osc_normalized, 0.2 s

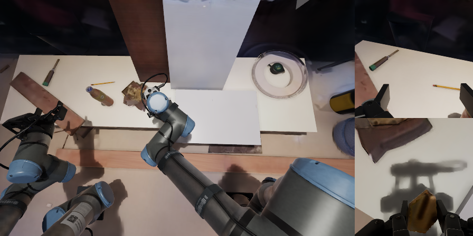R 511 31 87, 18 12 -98, 55 -84 0, 39. L 473 488 263, 84 32 -43, 36 -93 0, 87. Camera 310 -87 842, 21 3 -98, 3 -100 -2

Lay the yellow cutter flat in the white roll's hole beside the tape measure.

[0.047, -0.073, 0.006, -0.002, 0.000, -0.033, 1.00, 0.000, 0.000, 0.000, 0.000, 0.000, 0.000, -0.99]
